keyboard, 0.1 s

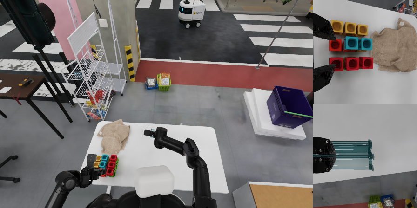R 44 1232 714, 3 84 54, 20 -53 82, 2. L -396 1160 383, 4 87 50, 100 0 -8, 52. Camera 1335, 1 75 66, 100 -1 0

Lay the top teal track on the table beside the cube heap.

R> a1 s2 x2
